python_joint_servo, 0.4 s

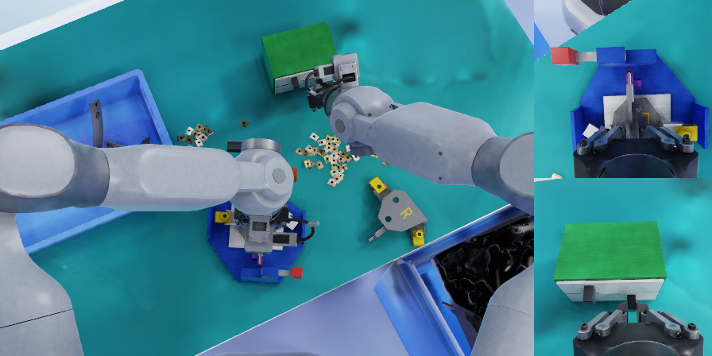R joints -148 -67 77 76 132 -9 21, 672 -113 24, 56 13 -82, 23 -97 0, 12. L joints 140 75 -81 -99 4 -12 50, 385 8 36, -1 0 -100, 8 100 0, 15. Camera 115 3 1254, 29 0 -96, -2 -100 0
right.servo_j([-2.587, -1.164, 1.335, 1.332, 2.310, -0.155, 0.369])
right.gripper.move(0.012)
left.servo_j([2.443, 1.316, -1.406, -1.722, 0.066, -0.210, 0.872])
left.gripper.move(0.015)

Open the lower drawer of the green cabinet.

right.servo_j([-2.586, -1.164, 1.335, 1.331, 2.305, -0.158, 0.364])
right.gripper.move(0.000)
left.servo_j([2.443, 1.315, -1.408, -1.719, 0.066, -0.213, 0.872])
left.gripper.move(0.011)
